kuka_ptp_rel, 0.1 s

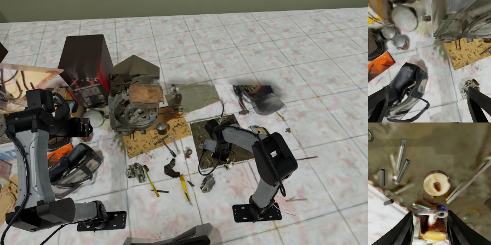R joints 28 100 61 -56 4 -35, 245 -214 23, -5 -10 -99, 89 -46 0, 43. L joints 12 77 99 -85 6 12, 276 369 299, 46 -1 -89, -3 -100 0, 98. Camera -151 -30 929, 57 -1 -82, -5 -100 -2

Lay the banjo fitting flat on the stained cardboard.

R: PTP_REL {A1 0.00, A2 0.26, A3 -0.32, A4 0.61, A5 0.00, A6 0.00}
R: GRIP(42.8)
